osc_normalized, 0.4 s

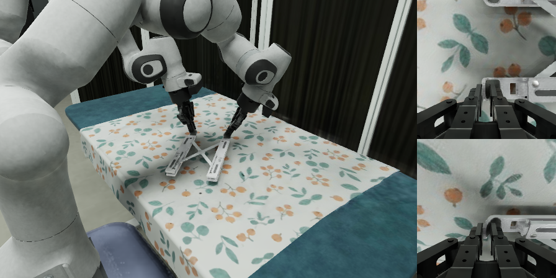R 621 -12 53, -32 34 -88, -73 -69 -1, 8. L 522 95 52, 20 -21 -96, -74 -67 -1, 8. Camera 16 -750 528, 50 73 -47, 82 -57 0

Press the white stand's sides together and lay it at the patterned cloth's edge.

[-0.096, 0.105, -0.002, 0.000, 0.000, 0.000, 1.00, 0.092, -0.102, 0.000, 0.000, 0.000, 0.000, 1.00]
